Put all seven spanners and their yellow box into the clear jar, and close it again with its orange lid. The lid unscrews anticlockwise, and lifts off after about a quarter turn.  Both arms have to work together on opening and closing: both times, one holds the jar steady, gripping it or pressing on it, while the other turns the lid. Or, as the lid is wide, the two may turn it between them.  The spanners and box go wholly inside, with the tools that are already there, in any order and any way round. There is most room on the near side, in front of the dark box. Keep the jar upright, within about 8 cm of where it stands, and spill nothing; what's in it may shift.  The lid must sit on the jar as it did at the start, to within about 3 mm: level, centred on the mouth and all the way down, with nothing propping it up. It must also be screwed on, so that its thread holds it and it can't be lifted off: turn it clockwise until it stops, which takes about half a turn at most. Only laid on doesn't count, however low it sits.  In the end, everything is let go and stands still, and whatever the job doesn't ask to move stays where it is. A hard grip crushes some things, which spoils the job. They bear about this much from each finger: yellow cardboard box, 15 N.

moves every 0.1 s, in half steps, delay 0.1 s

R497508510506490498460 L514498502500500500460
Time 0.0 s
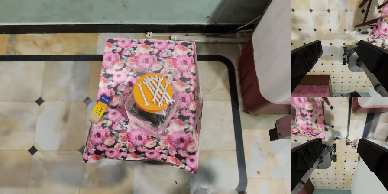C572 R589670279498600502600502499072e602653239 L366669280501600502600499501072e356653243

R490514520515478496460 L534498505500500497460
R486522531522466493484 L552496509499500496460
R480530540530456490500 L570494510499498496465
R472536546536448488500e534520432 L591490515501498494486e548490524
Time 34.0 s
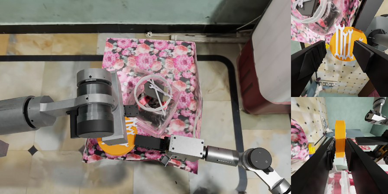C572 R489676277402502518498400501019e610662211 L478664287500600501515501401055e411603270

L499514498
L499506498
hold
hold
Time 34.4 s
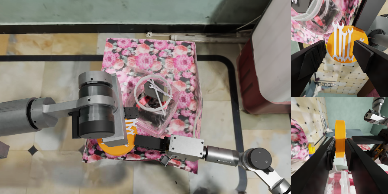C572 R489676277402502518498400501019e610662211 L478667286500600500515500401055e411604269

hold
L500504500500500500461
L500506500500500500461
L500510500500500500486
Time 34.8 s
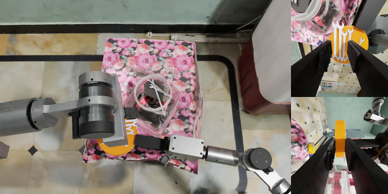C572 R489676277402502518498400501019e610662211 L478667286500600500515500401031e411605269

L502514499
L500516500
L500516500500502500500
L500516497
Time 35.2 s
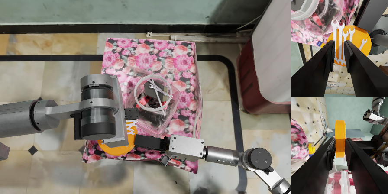C572 R489676277402502518498400501019e610662211 L478670286500600500515500401018e411606269

L499516498
L500512500
L500508500
hold
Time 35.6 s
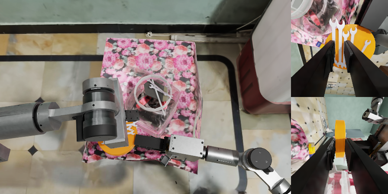C572 R489676277402502518498400501019e610662211 L478673286500600500515500401018e411608269

hold
hold
hold
L500500500500500500488
L500500500500500500488
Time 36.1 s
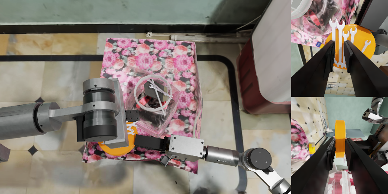C572 R489676277402502518498400502019e610662211 L478673286500600500515500401018e411608269

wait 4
L500500500500500500507
hold
L500496500
L500494500
L500482500
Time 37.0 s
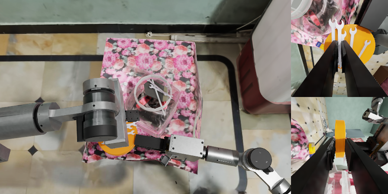C572 R489676277402502518498400501019e610662211 L478673286500600500515500401006e411608269

L500470500
L501472502
L503478500
L502488499
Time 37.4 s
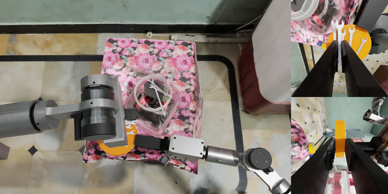C572 R489676277402502518498400501019e610662211 L478669286499600500514501401006e411605269

hold
hold
hold
L510492510505500494500
L522486519510500487500
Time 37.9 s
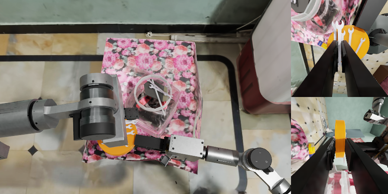C572 R489676277402502518498400501019e610662211 L479667286500600501514501401006e411605270

L541478534519498476500
L554470552528496467500
L565478561531496462500
L572490566533496460500
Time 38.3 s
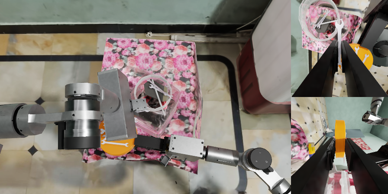C572 R489676277402502518498400501019e610662211 L489662295521596518518515403006e406607271

L568510564530496463500
L560528560526496468500
L534542542520500480500
L512550526513502490500
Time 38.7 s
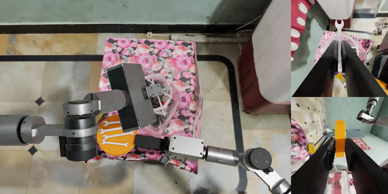C572 R489676277402502518498400501019e610662211 L504663309545581539526530408006e401615270

L496552515508510501500e489536488
L485552506506516511500e491522492
L487544502506524521500
L489536506507532530500
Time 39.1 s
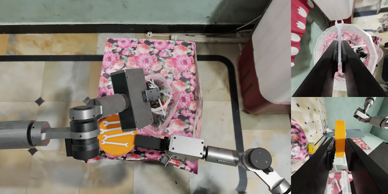C572 R489676277402502518498400501019e610662211 L503674312546580539516536408006e399621268

L495532506506534535500
L501528504506536538500
L508520507505530534500
L510516510502522529500
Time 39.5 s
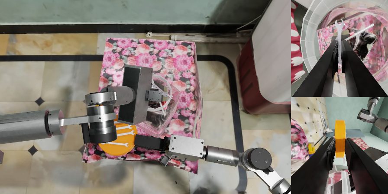C572 R489676277402502518498400501019e610662211 L501681314533589533482540410006e408614267

L512512509502516519500
L512506509501510512500
L506504505500508507500
L508500504
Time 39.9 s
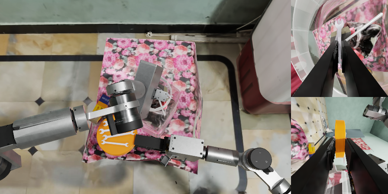C572 R489676277402502518498400501019e610662211 L503684316524592530466537413006e421610262

L504502502
hold
hold
hold
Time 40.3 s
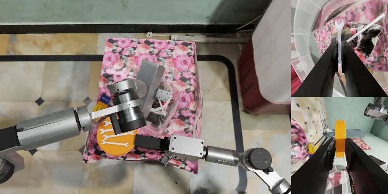C572 R489676277402502518498400501019e610662211 L503685316523592530466537414006e423610261

L500500500501500502514
L500500500501500502507
hold
hold
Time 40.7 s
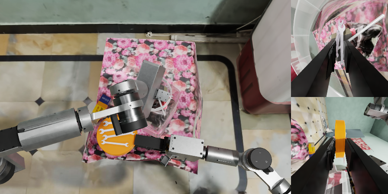C572 R489676277402502518498400501019e610662211 L504685316523592531465537414014e423610261

hold
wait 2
L499492498
L499484498
L499470498
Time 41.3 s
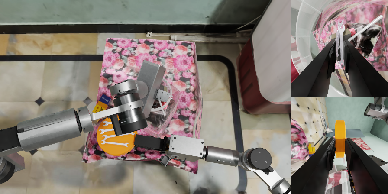C572 R489676277402502518498400501019e610662211 L504684315523592531465537414013e423609261

L499458496
L498442494
L497434492
L488430487496496501500
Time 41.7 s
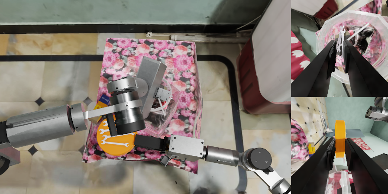C572 R489676277402502518498400501019e610662211 L503674314522593531464537414013e420605264

L479432478493492500500
L462450459485478506540
L449472441477468510540e490472510
L439488431471462512518
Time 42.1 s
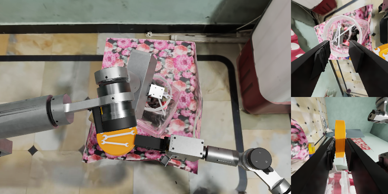C572 R489676277402502518498400501019e610662211 L496662307515596524475527407046e417598267

L431500427468458514500
L439510438473462510500
L451514447477468510500
L470522467485482506500
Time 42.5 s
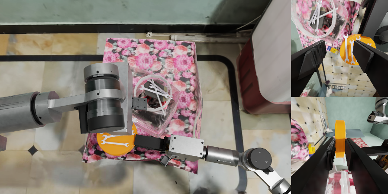C572 R489676277402502518498400501019e610662211 L482663293502600506503506400055e414598269

L488528484494492502500
L495522494
L498516497
L499508498
